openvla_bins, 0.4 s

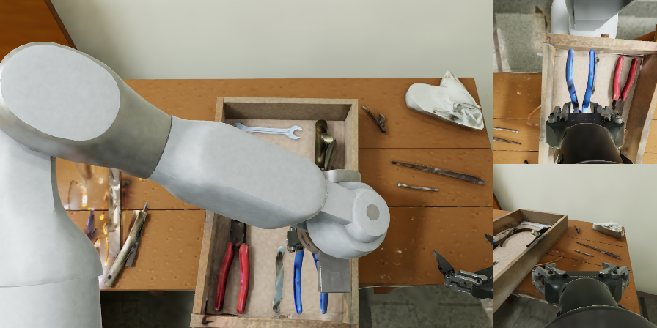R 390 143 836, -24 -50 84, 96 -27 11, 102. L 113 153 841, -1 30 95, -100 1 -1, 42. Camera 943, 0 -40 -92

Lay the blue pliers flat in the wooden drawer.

128 128 128 128 128 128 255 128 130 134 129 128 128 0
